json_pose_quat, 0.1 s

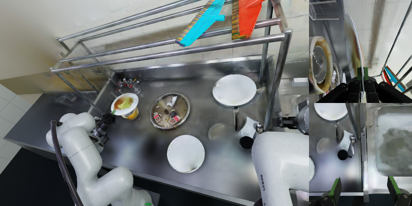R 346 -356 402, 48 1 -88, 2 -100 0, 88. L 515 683 175, 87 -44 23, -23 4 97, 6. Camera 0 -205 959, 53 49 -69, 30 -87 -39
{"right": {"position": [0.346, -0.356, 0.402], "rotation": [0.001, -0.968, -0.012, -0.249], "gripper": 0.088}, "left": {"position": [0.515, 0.683, 0.175], "rotation": [0.653, 0.540, 0.308, 0.433], "gripper": 0.006}}

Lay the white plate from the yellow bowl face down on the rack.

{"left": {"position": [0.510, 0.686, 0.195], "rotation": [0.670, 0.513, 0.301, 0.444], "gripper": 0.000}}
